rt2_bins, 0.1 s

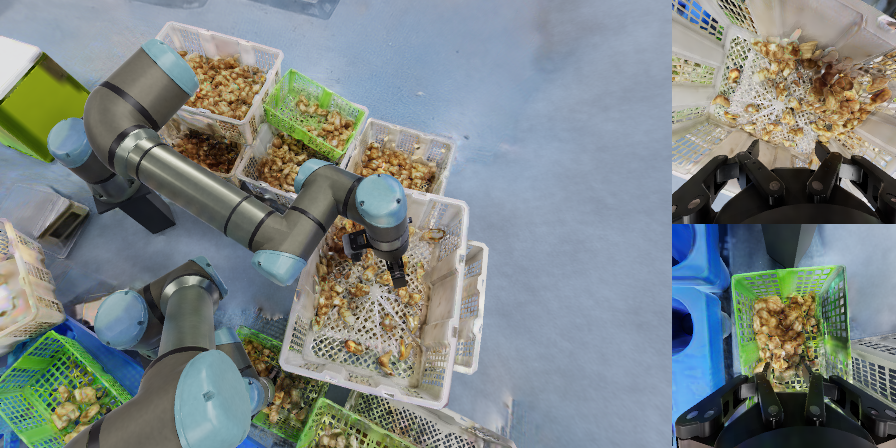R 154 -502 158, 0 0 -100, 84 54 0, 55. L 573 -402 504, 17 -12 -98, 31 95 -7, 88. Camera 348 -548 1290, 18 34 -92, 89 -46 0

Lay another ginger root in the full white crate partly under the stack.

0 128 128 128 128 128 128 97 117 111 111 129 130 127 0
